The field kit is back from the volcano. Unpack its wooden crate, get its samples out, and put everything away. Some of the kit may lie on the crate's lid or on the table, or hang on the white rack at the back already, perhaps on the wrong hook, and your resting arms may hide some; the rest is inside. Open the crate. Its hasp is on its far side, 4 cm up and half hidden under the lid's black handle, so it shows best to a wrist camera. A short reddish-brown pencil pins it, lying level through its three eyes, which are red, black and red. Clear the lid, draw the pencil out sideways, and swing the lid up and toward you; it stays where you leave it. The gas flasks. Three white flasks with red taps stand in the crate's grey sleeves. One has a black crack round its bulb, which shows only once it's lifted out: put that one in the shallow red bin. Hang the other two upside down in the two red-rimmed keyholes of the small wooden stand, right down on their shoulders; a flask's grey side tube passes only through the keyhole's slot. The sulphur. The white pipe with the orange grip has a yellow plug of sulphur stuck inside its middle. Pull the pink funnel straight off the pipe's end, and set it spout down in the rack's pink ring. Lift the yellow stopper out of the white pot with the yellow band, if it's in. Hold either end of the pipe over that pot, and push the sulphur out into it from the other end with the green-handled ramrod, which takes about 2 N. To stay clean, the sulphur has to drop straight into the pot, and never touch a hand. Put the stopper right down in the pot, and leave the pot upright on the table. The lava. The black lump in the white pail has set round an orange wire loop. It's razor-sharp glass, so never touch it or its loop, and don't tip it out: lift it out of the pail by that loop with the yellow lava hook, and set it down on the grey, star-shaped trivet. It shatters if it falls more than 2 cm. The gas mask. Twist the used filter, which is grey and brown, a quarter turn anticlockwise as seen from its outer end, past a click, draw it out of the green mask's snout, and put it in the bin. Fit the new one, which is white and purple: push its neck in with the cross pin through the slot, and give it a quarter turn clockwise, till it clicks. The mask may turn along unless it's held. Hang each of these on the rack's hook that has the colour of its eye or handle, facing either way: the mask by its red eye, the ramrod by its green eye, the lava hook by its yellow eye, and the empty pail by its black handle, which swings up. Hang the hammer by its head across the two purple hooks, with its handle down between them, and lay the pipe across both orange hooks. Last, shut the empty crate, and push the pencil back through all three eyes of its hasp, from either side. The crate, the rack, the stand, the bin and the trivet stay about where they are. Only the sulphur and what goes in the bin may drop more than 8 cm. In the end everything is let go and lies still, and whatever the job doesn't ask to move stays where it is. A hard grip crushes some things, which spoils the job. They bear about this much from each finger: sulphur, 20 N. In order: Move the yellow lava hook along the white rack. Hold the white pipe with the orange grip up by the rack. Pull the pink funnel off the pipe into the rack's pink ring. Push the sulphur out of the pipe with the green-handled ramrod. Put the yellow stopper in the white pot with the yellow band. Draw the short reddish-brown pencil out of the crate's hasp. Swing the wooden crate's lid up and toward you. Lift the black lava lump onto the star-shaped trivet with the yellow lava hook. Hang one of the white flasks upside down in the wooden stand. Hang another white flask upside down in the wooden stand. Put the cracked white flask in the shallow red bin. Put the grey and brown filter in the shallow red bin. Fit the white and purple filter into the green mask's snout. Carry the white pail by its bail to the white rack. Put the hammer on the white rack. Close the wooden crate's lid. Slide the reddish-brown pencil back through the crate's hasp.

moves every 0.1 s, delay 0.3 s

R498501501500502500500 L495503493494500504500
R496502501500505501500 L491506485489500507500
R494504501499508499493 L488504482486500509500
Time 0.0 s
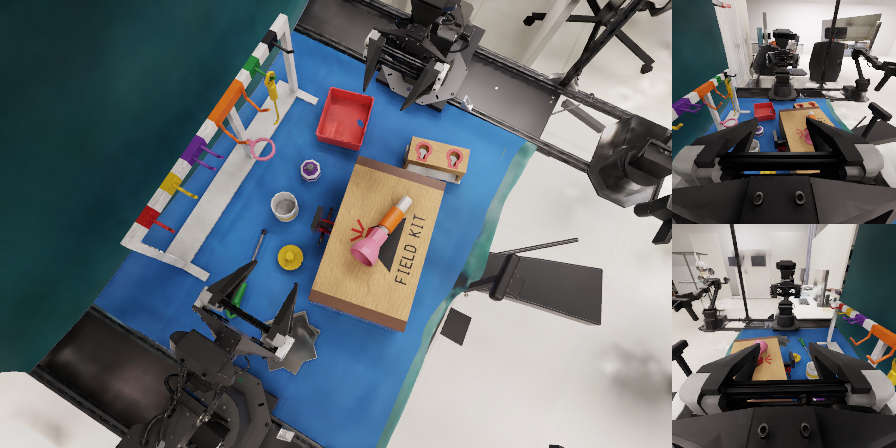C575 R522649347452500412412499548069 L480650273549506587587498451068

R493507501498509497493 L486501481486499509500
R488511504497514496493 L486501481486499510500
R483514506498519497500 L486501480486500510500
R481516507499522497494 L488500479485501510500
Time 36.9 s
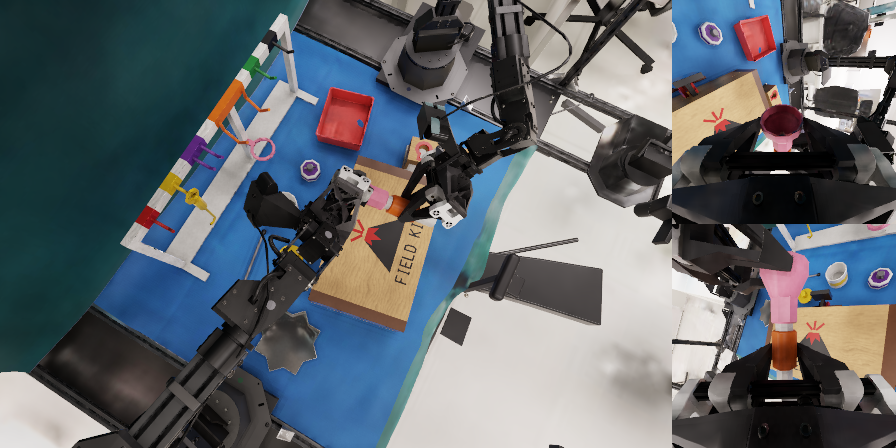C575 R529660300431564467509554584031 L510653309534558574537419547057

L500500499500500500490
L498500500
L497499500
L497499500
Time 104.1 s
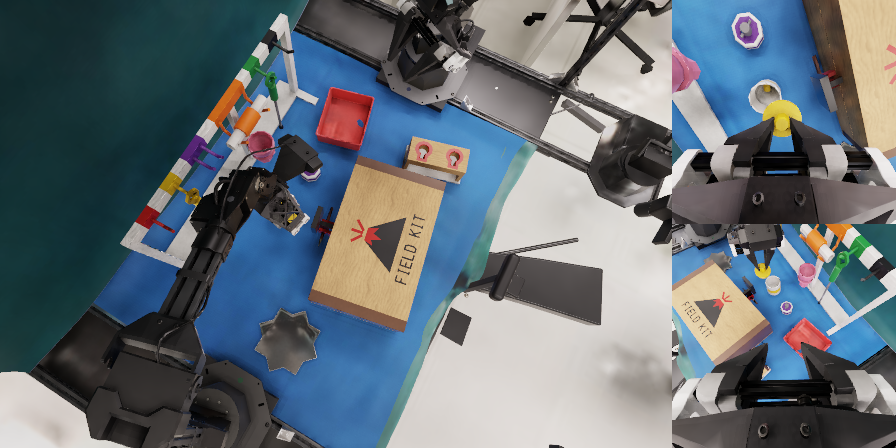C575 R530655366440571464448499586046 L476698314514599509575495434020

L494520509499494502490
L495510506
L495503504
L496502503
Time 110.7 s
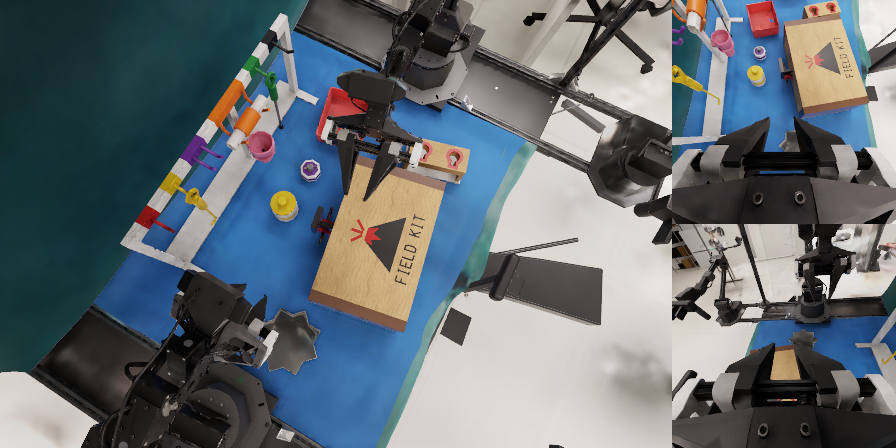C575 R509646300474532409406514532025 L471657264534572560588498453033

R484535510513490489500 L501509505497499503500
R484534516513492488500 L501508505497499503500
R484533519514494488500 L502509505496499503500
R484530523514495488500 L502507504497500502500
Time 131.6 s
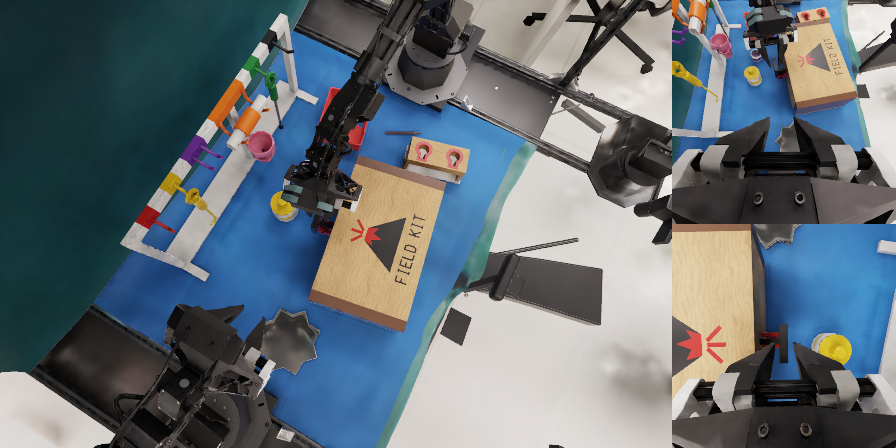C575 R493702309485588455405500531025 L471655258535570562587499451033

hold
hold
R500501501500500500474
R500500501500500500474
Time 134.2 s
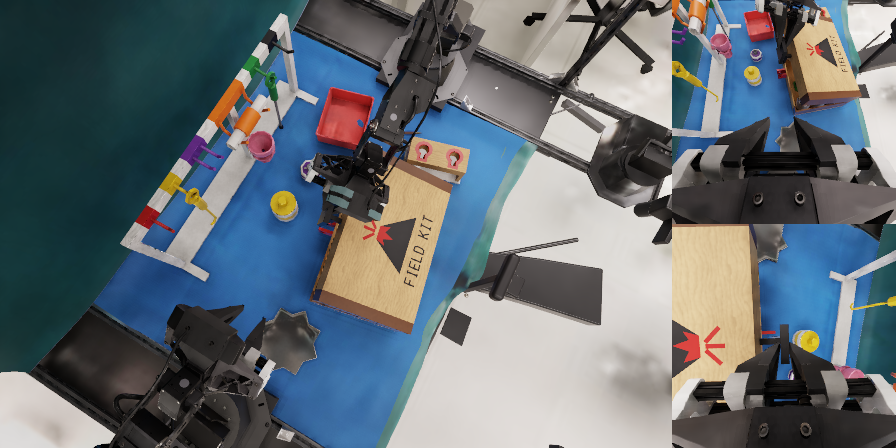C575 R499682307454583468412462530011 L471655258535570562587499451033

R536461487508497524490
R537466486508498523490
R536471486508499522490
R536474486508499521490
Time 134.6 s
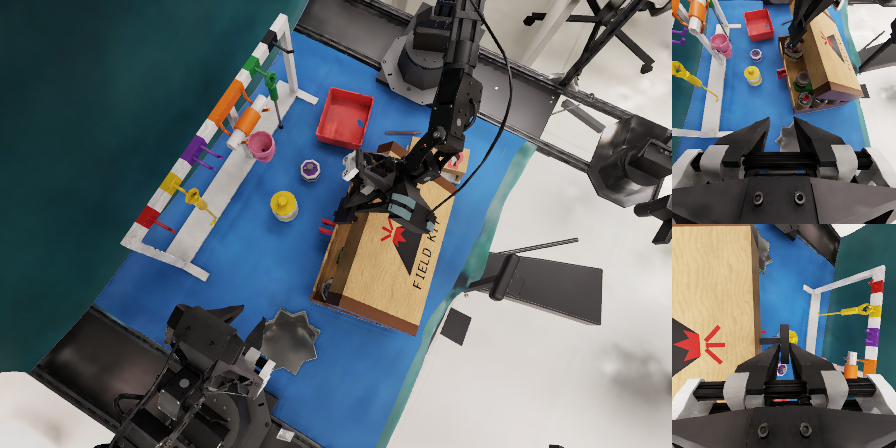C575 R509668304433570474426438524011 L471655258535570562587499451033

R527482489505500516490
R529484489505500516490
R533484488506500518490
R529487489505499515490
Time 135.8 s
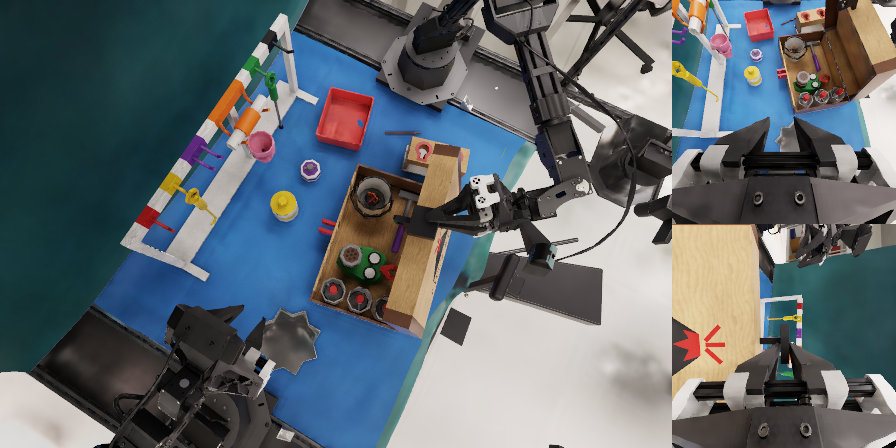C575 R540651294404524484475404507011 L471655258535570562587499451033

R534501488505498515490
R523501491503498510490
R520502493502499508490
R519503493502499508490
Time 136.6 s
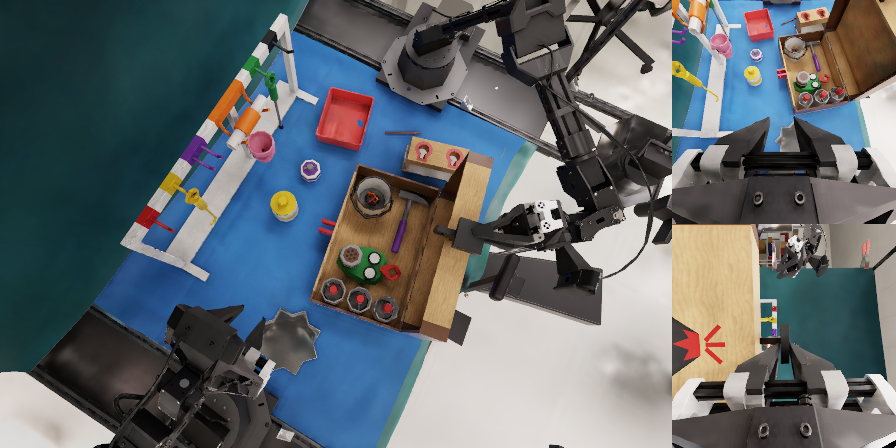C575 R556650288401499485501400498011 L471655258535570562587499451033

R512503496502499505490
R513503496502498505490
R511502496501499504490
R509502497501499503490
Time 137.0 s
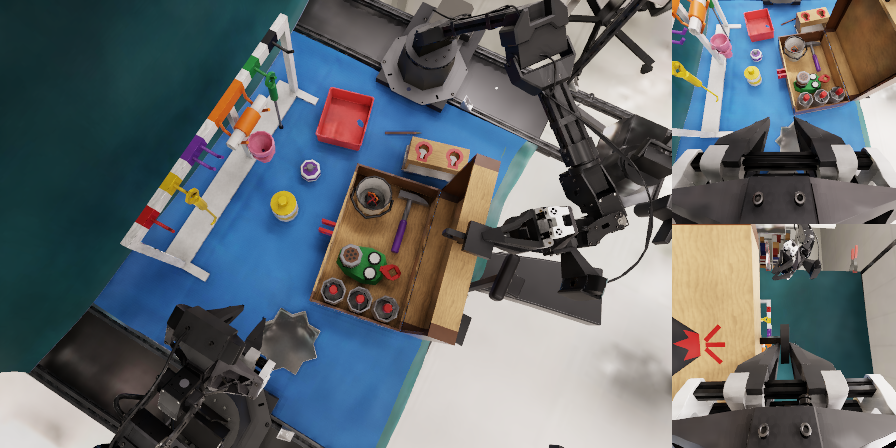C575 R559651287401494485507400496011 L471655258535570562587499451033

R507502497
R504501498
R504501499
R504501498
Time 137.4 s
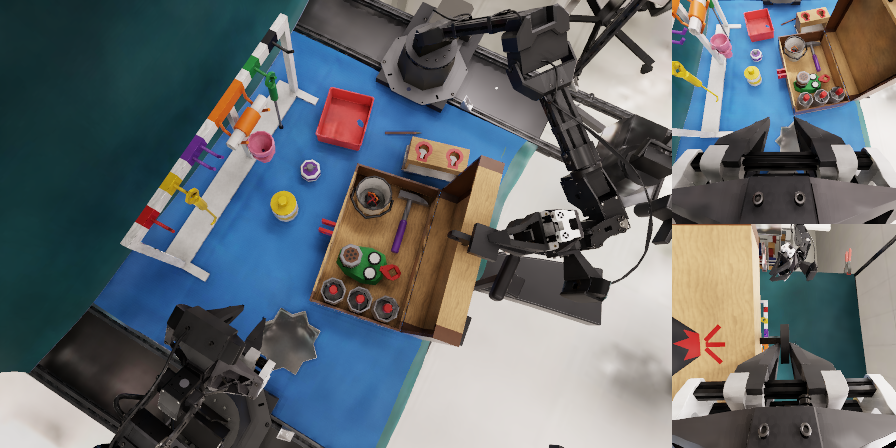C575 R562651286402490485511401495011 L471655258535570562587499451033

R504501498
R504501499
R503501499
R502501499
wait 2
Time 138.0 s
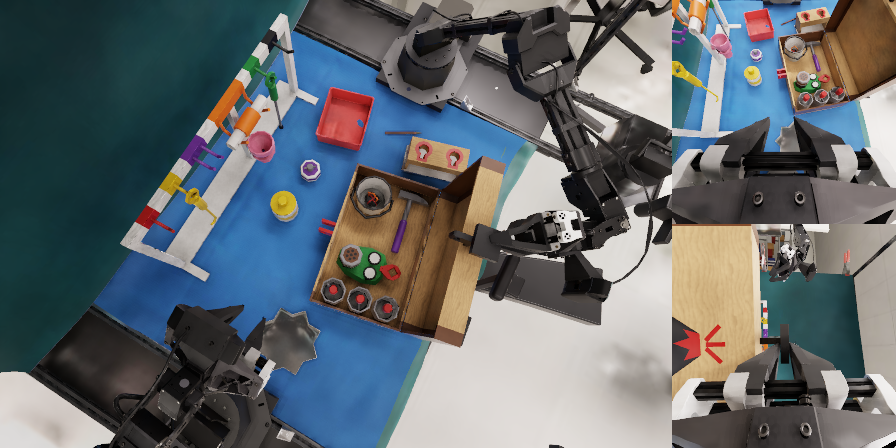C575 R562651286402490484511401495011 L471655258535570562587499451033

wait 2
R500500500500500500519
R499500500500500500519
R499499501500500500515
R498497502
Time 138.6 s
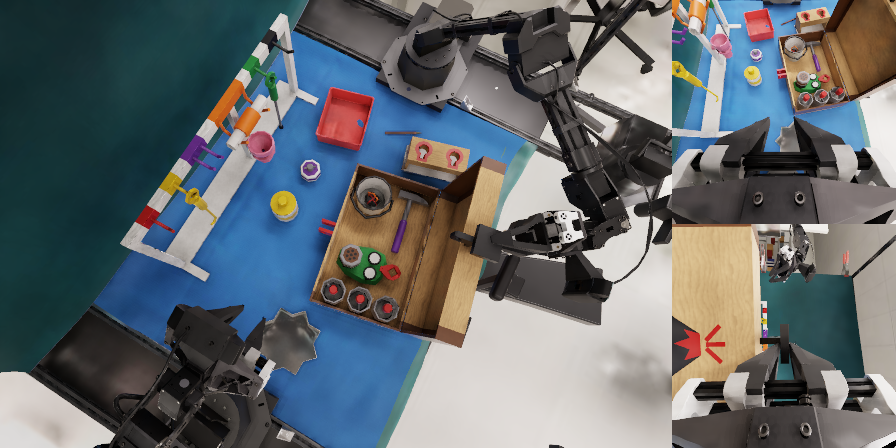C575 R563651286402489484512401495013 L471655258535570562587499451033

R498498501
R498498501
R497497502
R507499503
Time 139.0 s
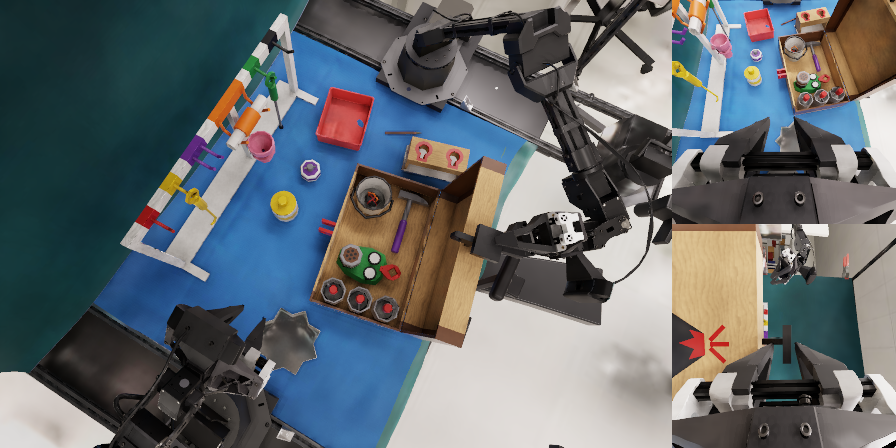C575 R564652285402490483512401494029 L471655258535570562587499451033

R516499504
R521500503
R518502501
R515502501
R512503501
R512503500
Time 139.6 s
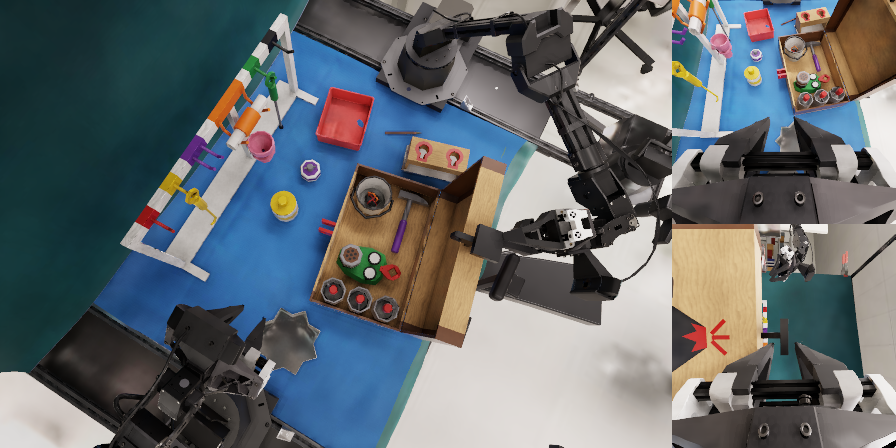C575 R567652287402489484512401494029 L471655258535570562587499451033

R512503501
R511503500
R511503500
R511503500
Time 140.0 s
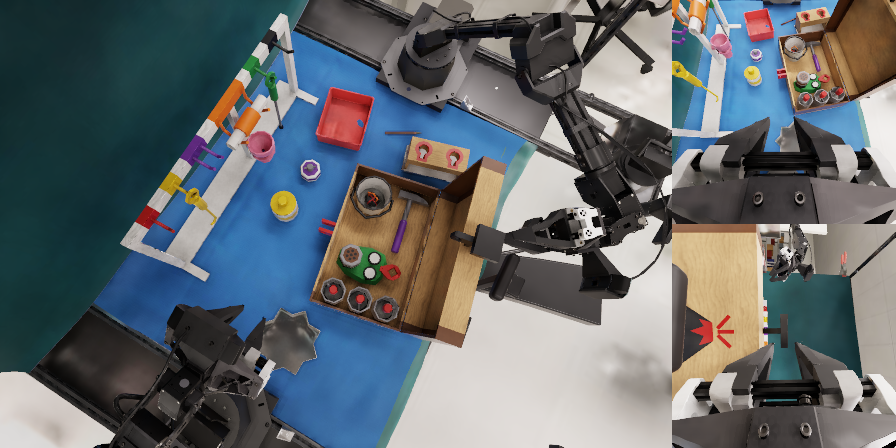C575 R571652287402489484512401495029 L471655258535570562587499451033

R509502501
R506501500
R504502499
R502502499
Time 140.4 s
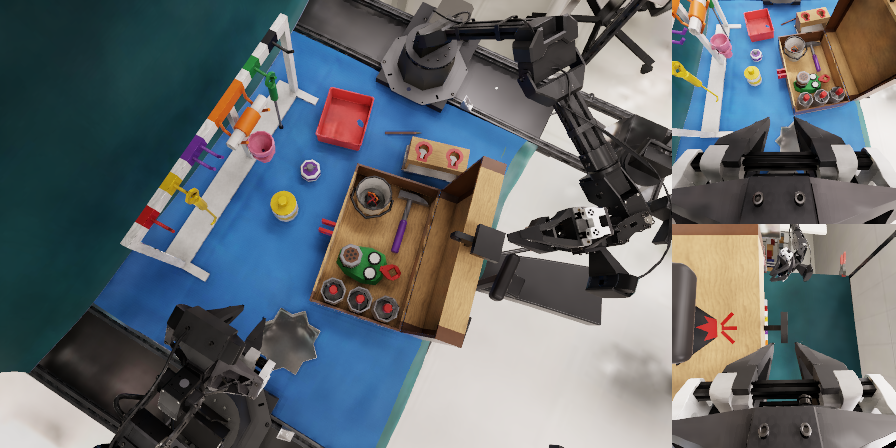C575 R574652288402489484512401495029 L471655258535570562587499451033

R502502499
R502501499
R502501499
hold
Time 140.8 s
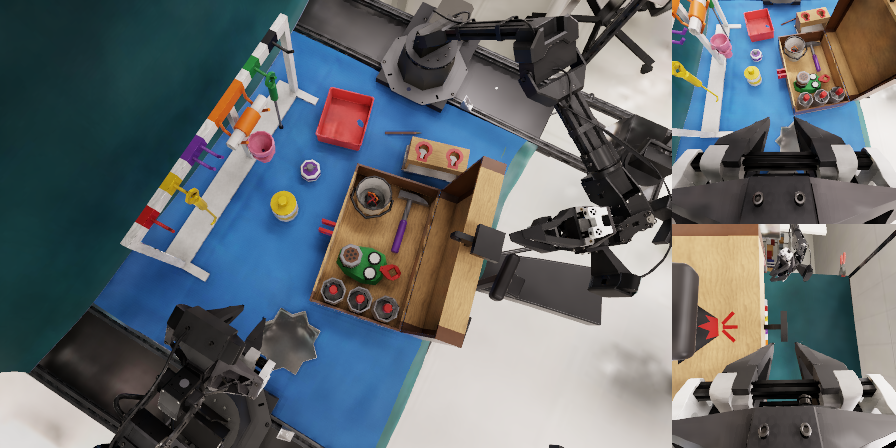C575 R575653288402489484512401495029 L471655258535570562587499451033

hold
hold
hold
hold
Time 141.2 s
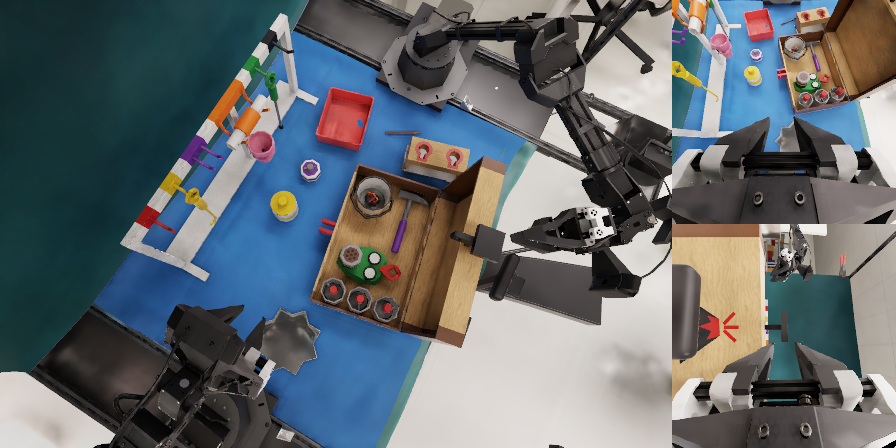C575 R575653288402489483512401495029 L471655258535570562587499451033

R497493511494501494500 L497503508501492501500
R495485521488503489500 L494505517503483501500
R493476530483504485500 L494508521504481502500
R491471533482504484500 L493509523505481504500
R489473534483504484500 L490509524506479504500
R488476534483504484500 L490509523506479505500
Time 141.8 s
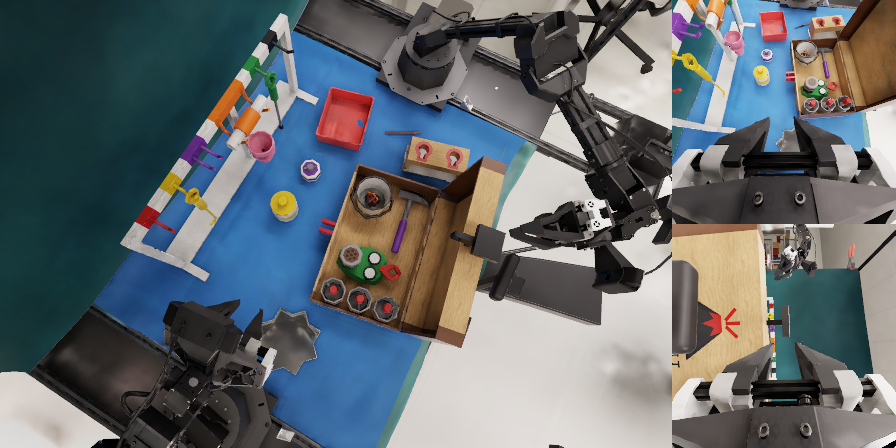C575 R575652291401496486504400502029 L470656262527569567593499464033

R487480534483504484500 L490509523505479505500
R487482535483504484500 L489508523505479505500
R485486536483504484500 L489507523505478504500
R484489536483504485500 L490505522505479504500
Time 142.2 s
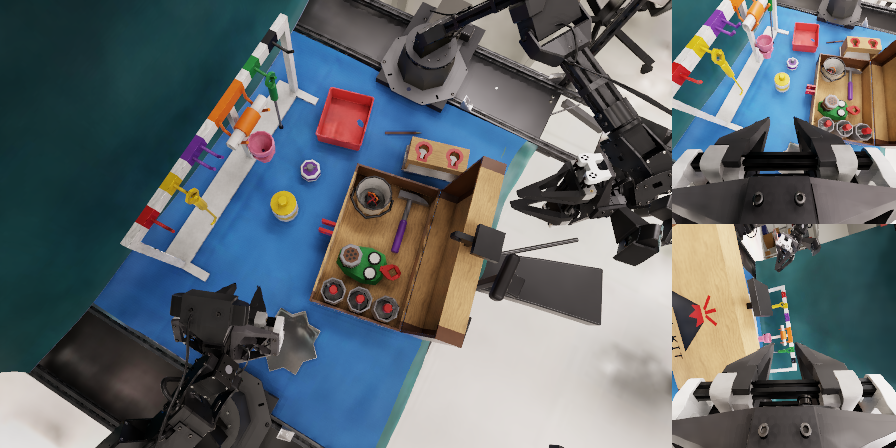C575 R571644302401513490485404523029 L467658270506565575600501491033

R482493536484503485500 L491503523506479504505
R481496537484503485500 L490501523506478503505
R478501538484503484500 L490501523507478503500
R477504539485503484500 L488501523507478503500
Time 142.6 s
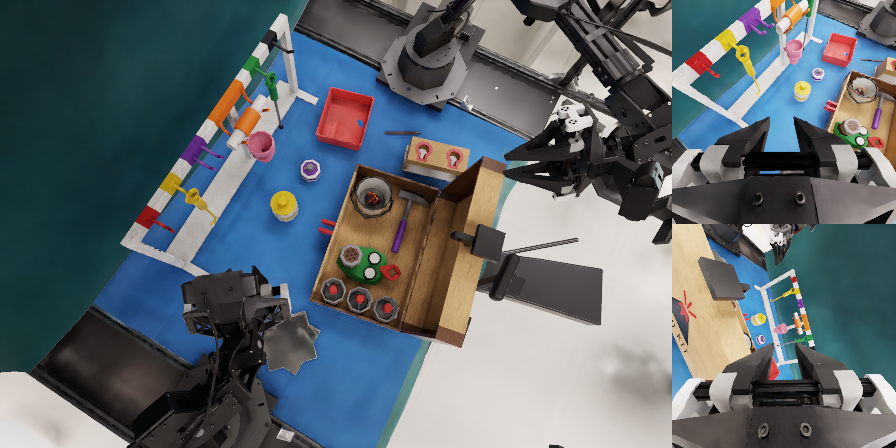C575 R566639314405530490469416544029 L464662277483562576598505519034

R474508540485504485500 L486500523506477503500
R472512540485504485500 L486499523506477503500
R469516541485505485500 L487500523506476502500
R468519541486505485500 L486500522507476502500
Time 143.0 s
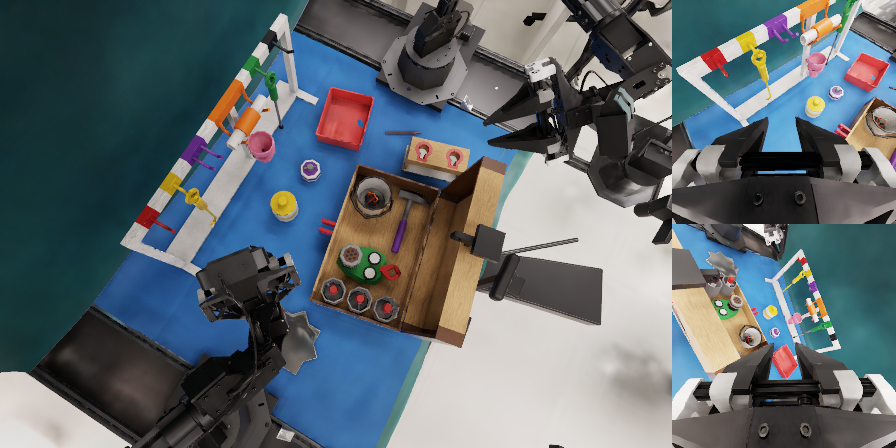C575 R560638327412546485455435561029 L461665285461557572590505544038

R467523541486504485500 L486500522507477503500
R466525542486504485500 L486499522507477503500
R466527542486505485500 L487499522506477502500
R466530542486505486500 L486498521506476502500
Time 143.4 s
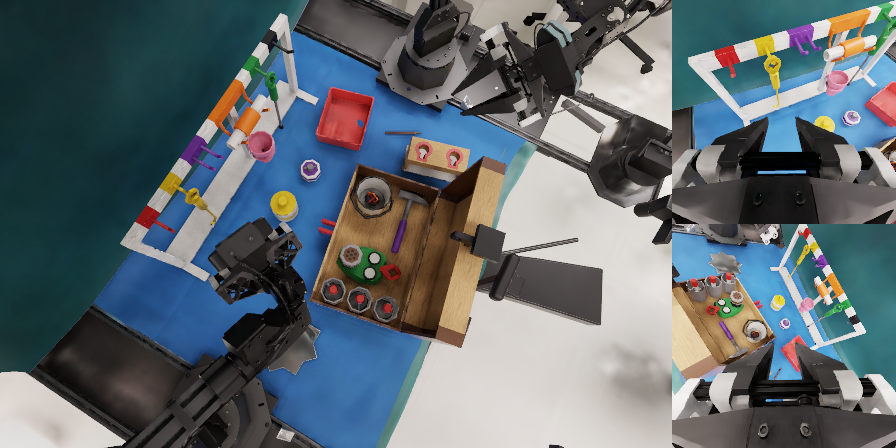C575 R551641340421557479448456573029 L459668292444553563576504565038

R465532542486505486500 L479502520506481502500
R466532542487504486500 L472505520505486501500
R478524526493503491500 L478501513504492501500
R490516510499502496500 L487495506503496501500
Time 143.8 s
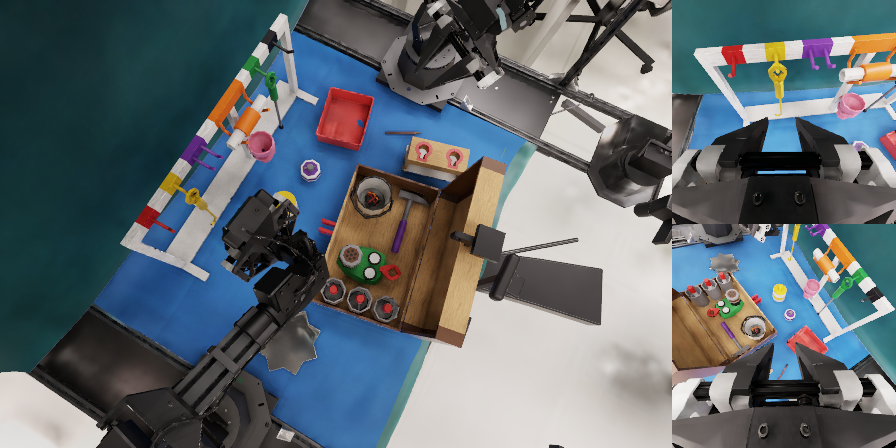C575 R537649357434567467445486583029 L455671300425548546554502584038

R500511499503499499500 L495491501503498500500
R500509498504499500500 L497490500503499500500
R500509498504500501500 L497490500
R499509498504500501500 L497490499
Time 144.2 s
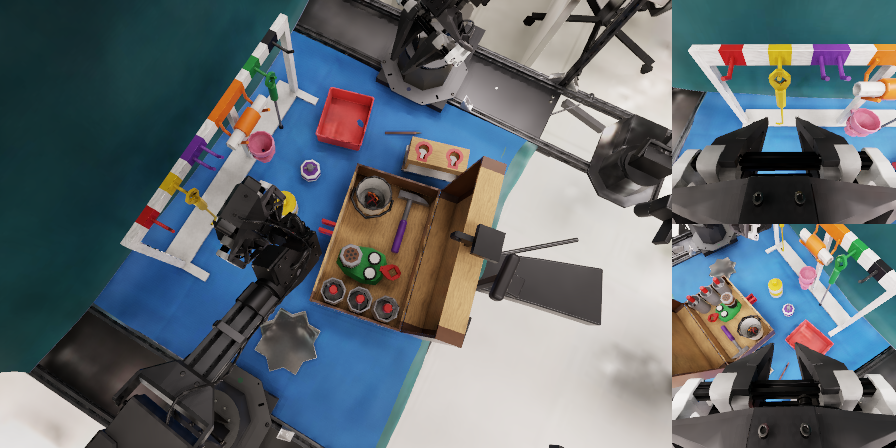C575 R530653366440570461448503585029 L449674304421547540545501589038

R499507498504500501500 L497491499
R499503498 L498492500
R500502499 L499494500
L499497500
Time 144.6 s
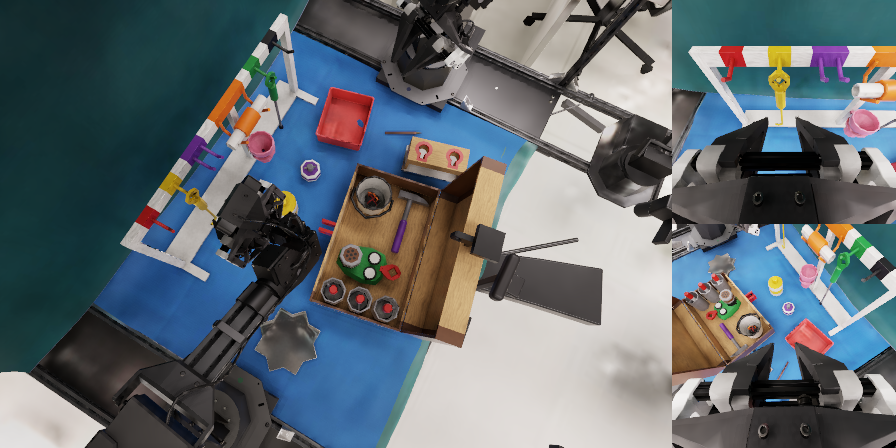C575 R530655366440571462447501585029 L449673305421546540545500589038

hold
hold
hold
hold
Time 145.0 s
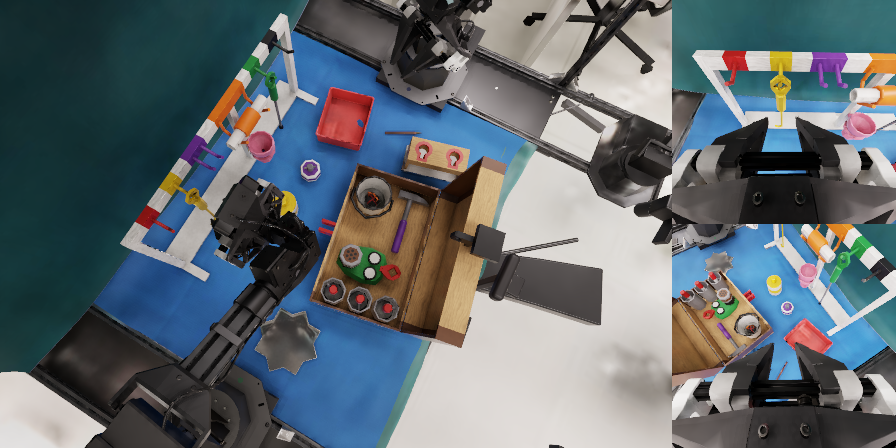C575 R530655366440571463448500585029 L449672305421546541545499589038

L492505504
L484509508499501499500
L479512510
L480513508498502500500
L484512506498503500500
L491509502498502500500
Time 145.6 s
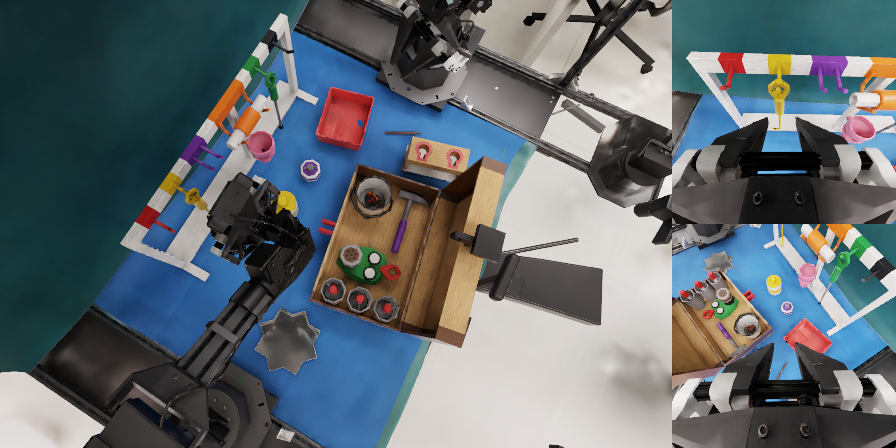C575 R530655366440571463448499585029 L446672307422546541545497589038

L492508502
L493507502498502500500
L492508502497502500500
L492509501497502501500
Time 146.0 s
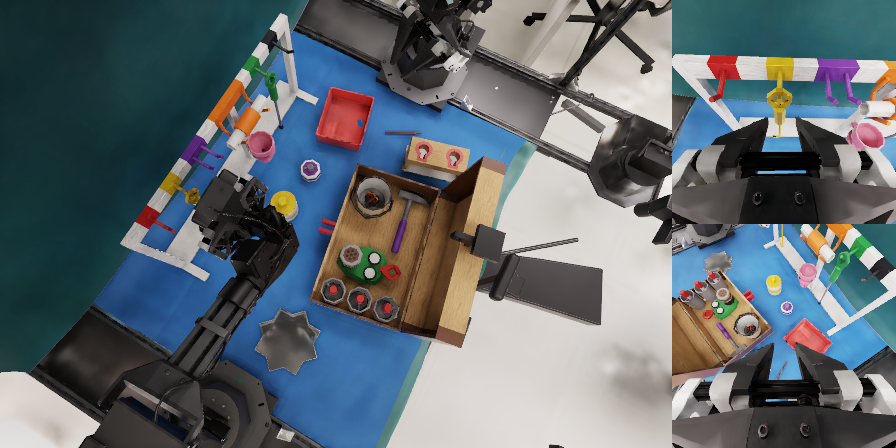C575 R530655366440571464448499585029 L441675309423547542546497588038

L491508501
L492508501
L494507500
L496507499
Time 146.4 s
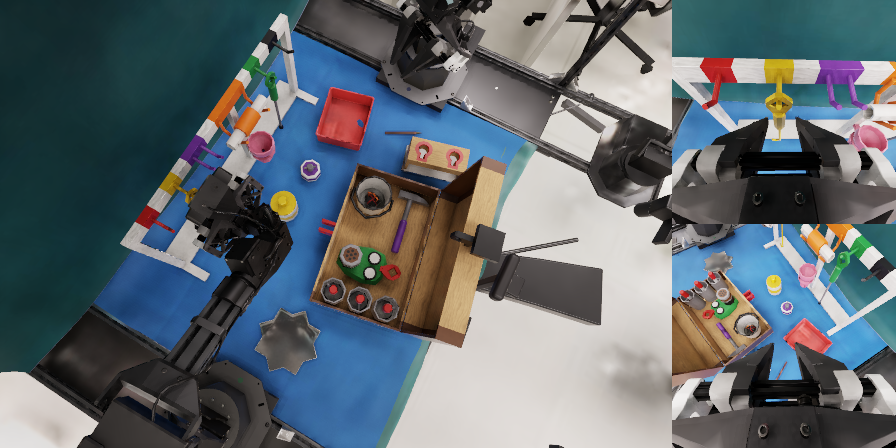C575 R530655366440571464448499585029 L439676310423548543548497588038

L497506499
L499506499
L499506498
L499506498
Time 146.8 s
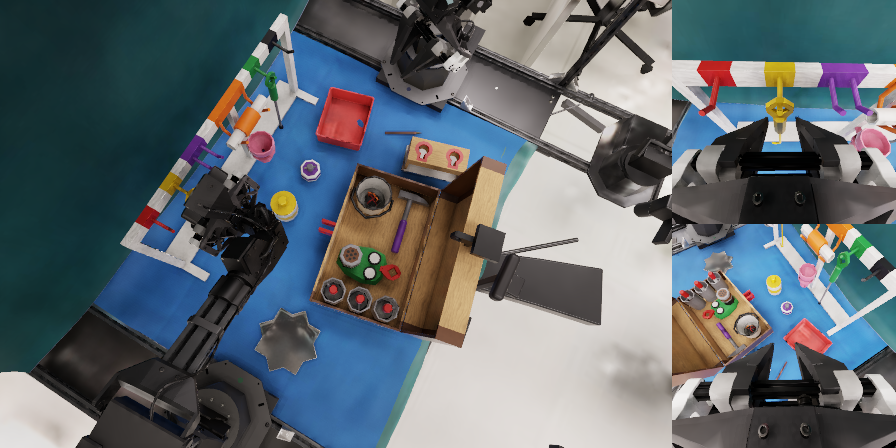C575 R530655366440571464448499585029 L437676311424547544548497588038

L499506498
L499505499
L500504500
L500504500
L499502499
hold
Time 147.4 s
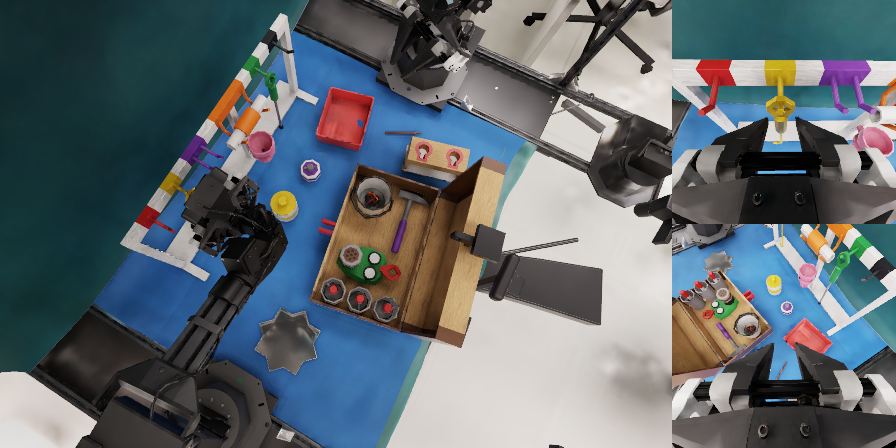C575 R530655366440571464448499585029 L437677311424548544548498588038

hold
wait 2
L500500500500500499468
L500500500500500499468
L500500500500500499482
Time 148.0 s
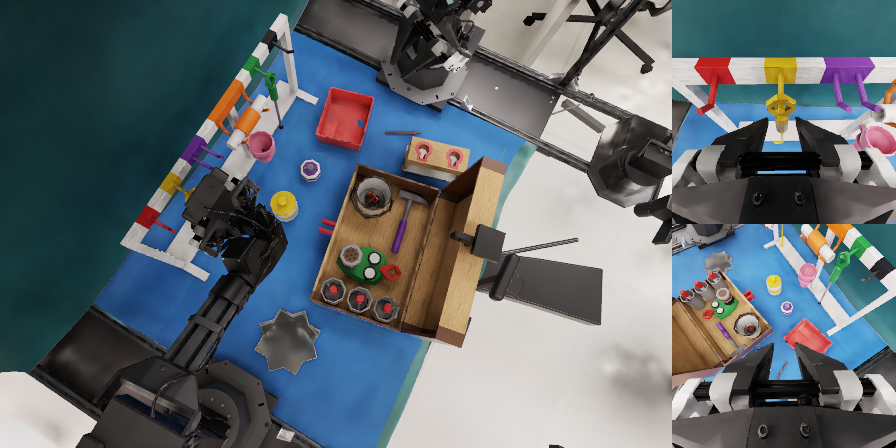C575 R530655366440571464448499585029 L437678310423548543548499588038

L501500500500500500491
L500499500500500500491
L500499500500500500491
L502497499499500497490
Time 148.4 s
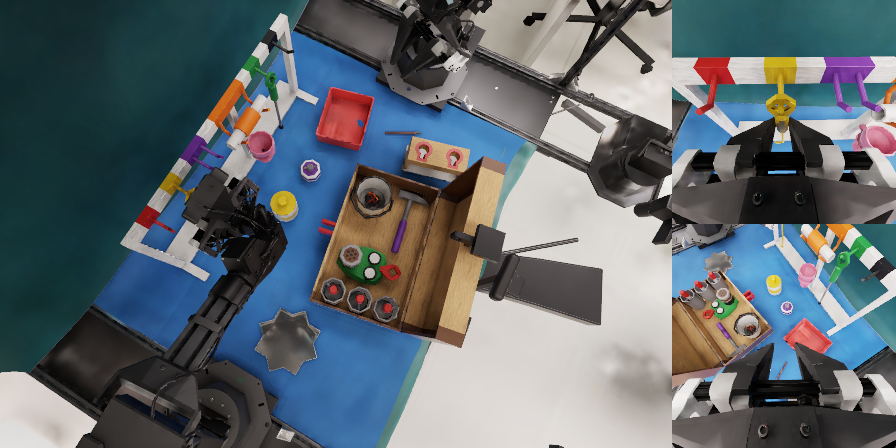C575 R530655366440571464448499585029 L437678310424548543548499587016

L503495498498500495490
L502494499499500495490
L501495500501499497490
L501495501
L501495501
L505494500500499496490
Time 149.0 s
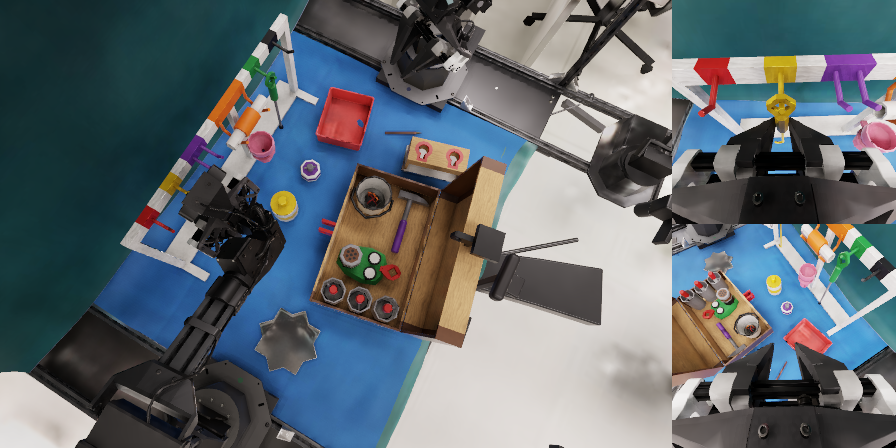C575 R530655366440571464448499585029 L437678310425552542549501587016

L508492498499499493490
L510492496498500492490
L510492496498500492490
L511491496498500493490
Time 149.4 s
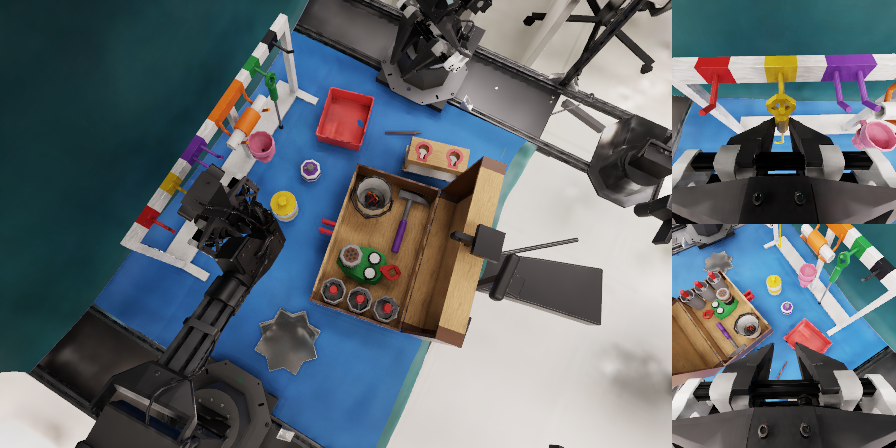C575 R530655366440571464448499585029 L438678309427554541549500587016

L511492496498500494490
L512491496499500496490
L511491496
L514489496
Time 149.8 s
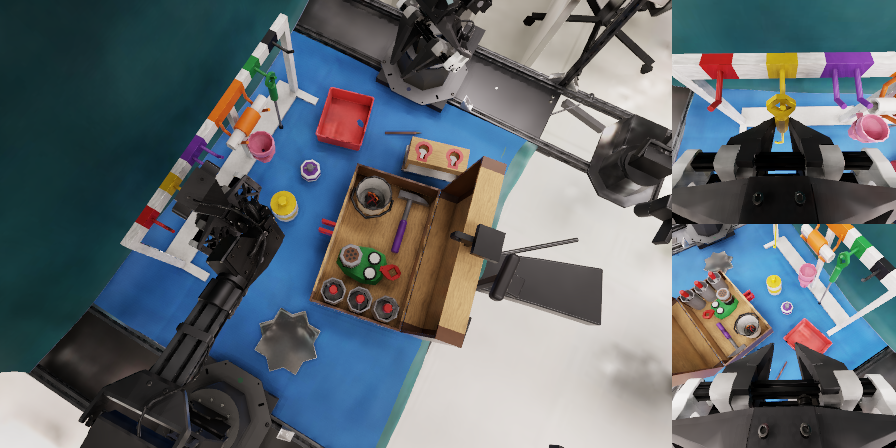C575 R530655366440571464448499585029 L441676308431562538548500588016

L514488496
L517480495
L520473494
L516478496
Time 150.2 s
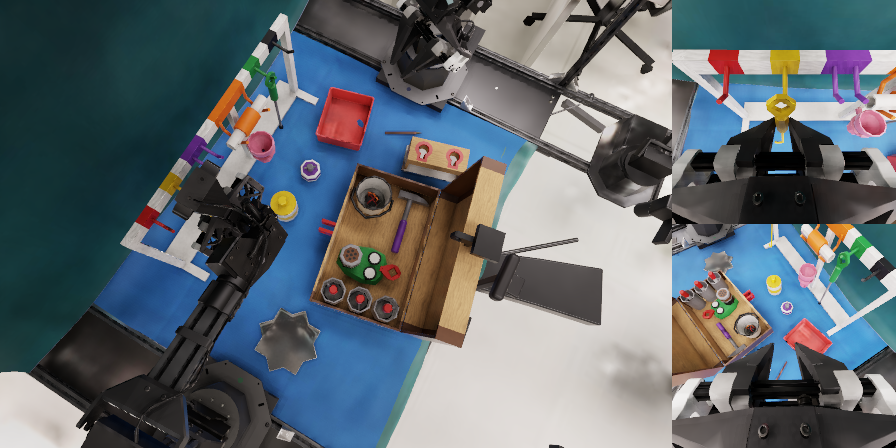C575 R530655366440571464448499585029 L443674306432564536547500588016

L510487499
L505493501
L504495502
L504495502
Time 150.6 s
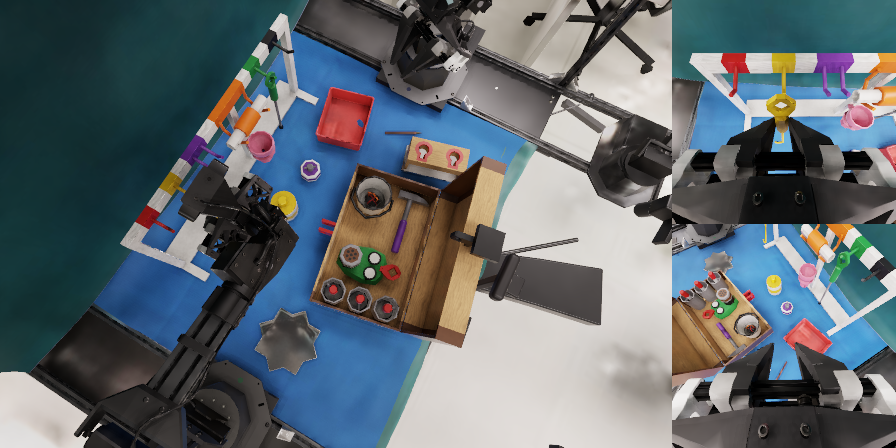C575 R530655366440571464448499585029 L447668304432564536547500588016

L504495502
L504496502
L502497501
hold
hold
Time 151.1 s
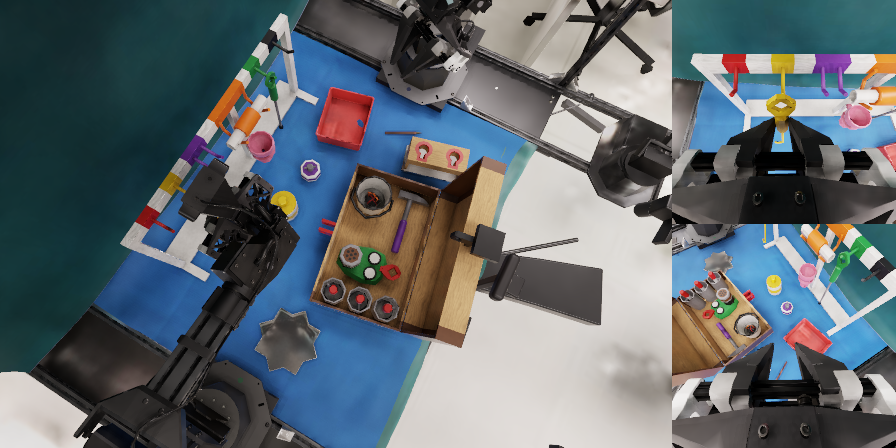C575 R530655366440571464448499585029 L448667304433564537547499588016

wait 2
L507495502501508499490
L514491504501517499490
L519489505502522499490
L520491504502523500490
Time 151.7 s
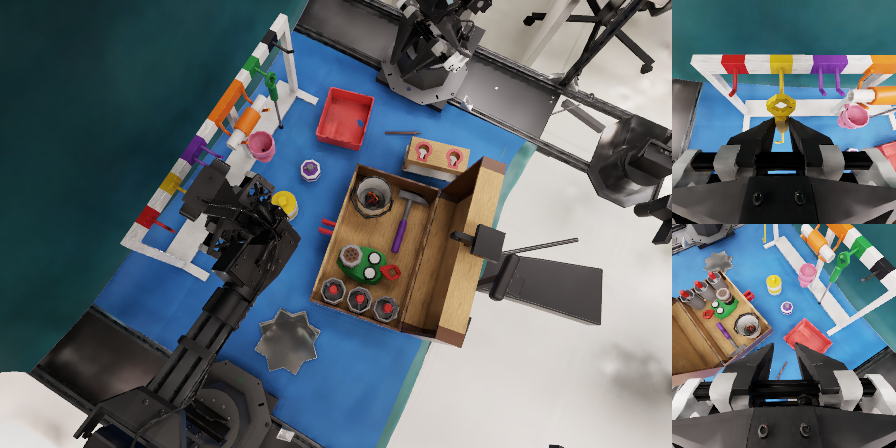C575 R530655366440571464448499585029 L448667304433564537548499588016

L520492504502523500490
L520493504501523500490
L520493504501523500490
L521494503501522499490
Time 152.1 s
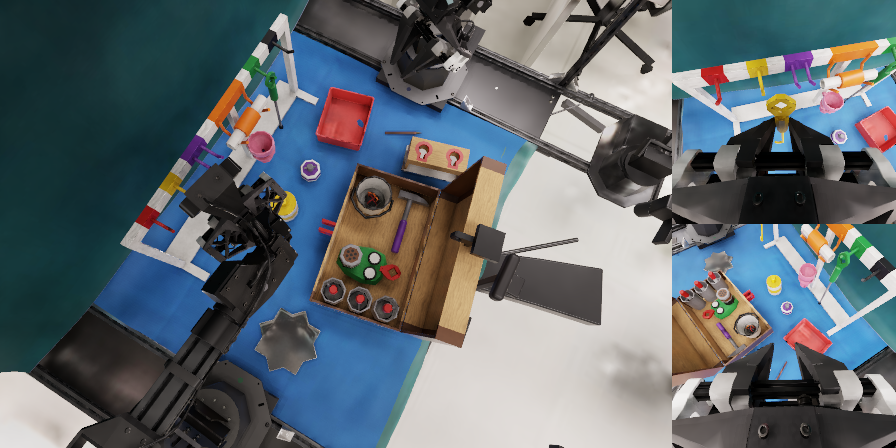C575 R530655366440571464448499585029 L454662306444563554567496574016

L522495504501522499490
L522496503501523499490
L521497504501523498490
L520498504501522498490
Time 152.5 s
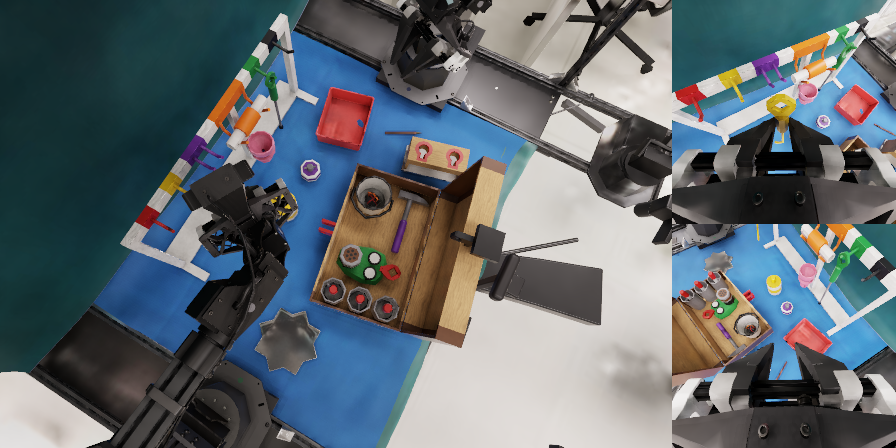C575 R530655366440571464448499585029 L461657308462562569585495552016

L518498505501521498490
L518499505501521498490
L518500505501521497490
L518500505501521497490
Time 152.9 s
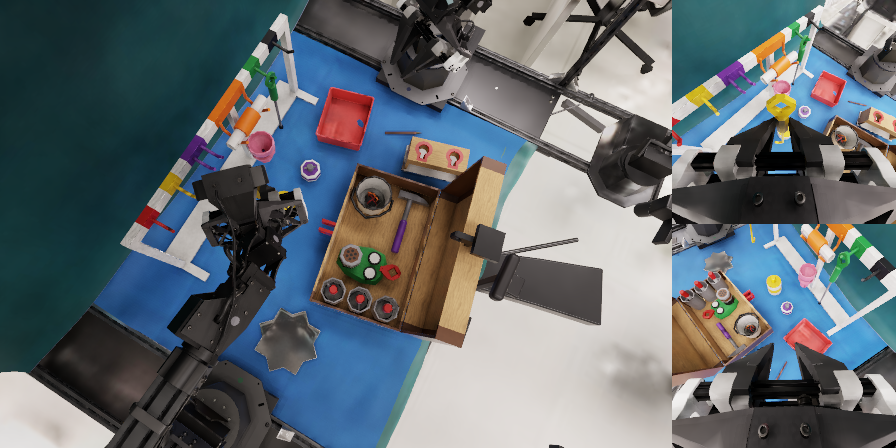C575 R530655366440571464448499585029 L470654309484560578597494524016

L518501505501520496490
L518501506501519496490
L517502505501518495490
L516503506500516495490
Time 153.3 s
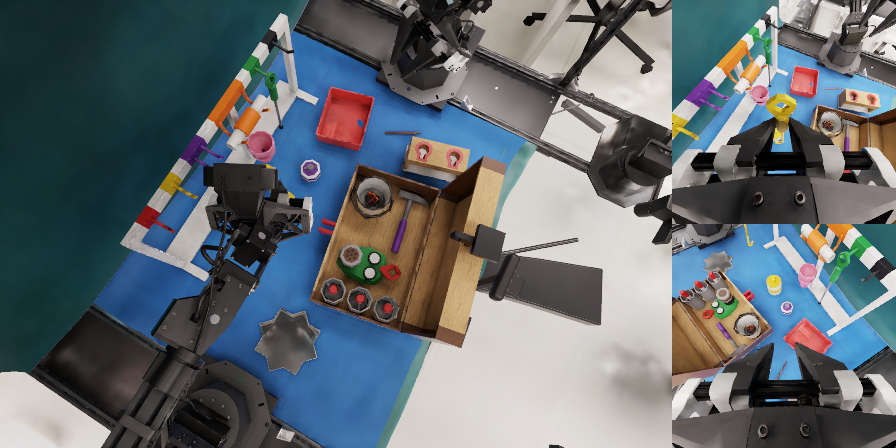C575 R530655366440571464448499585029 L478651311510559580600495491016

L515505507499515494490
L515506508499515495490
L516503509500516494490
L517502509500517494490
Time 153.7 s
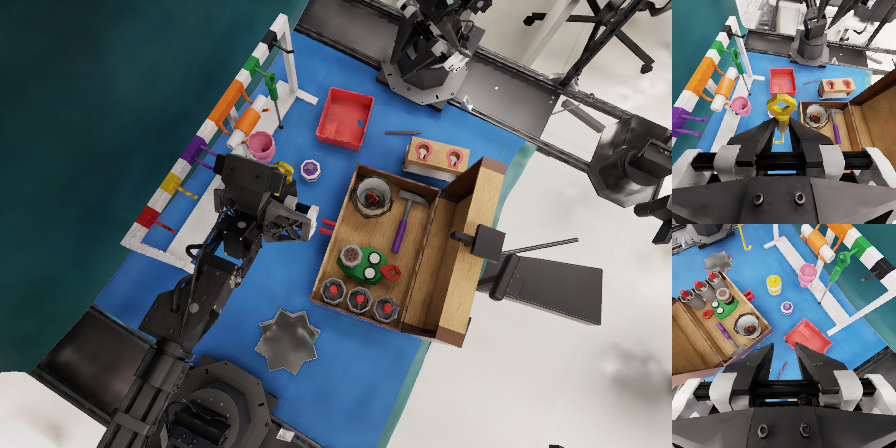C575 R530655366440571464448499585029 L484651312531557576594496465016

L518503509499518494490
L519504509499518494490
L519504510499519494490
L519505510499519495490
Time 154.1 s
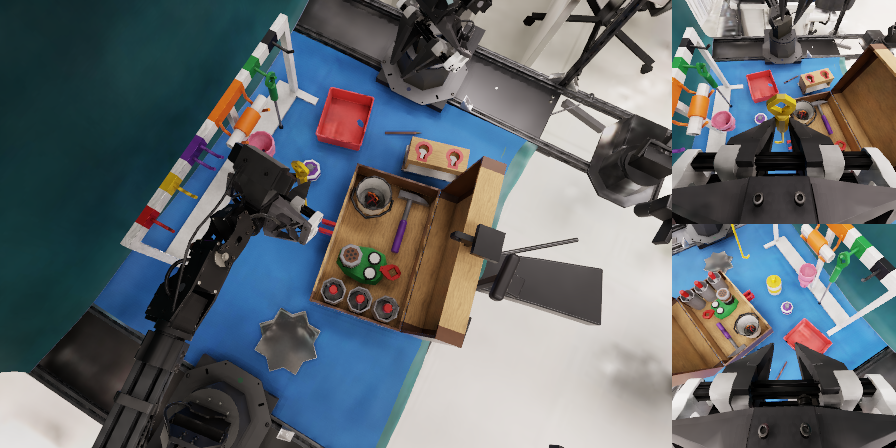C575 R530655366440571464448499585029 L490652312547556568583497445016

L518505509499519495490
L518506509499519495490
L518507509499519495490
L518508509500520496490
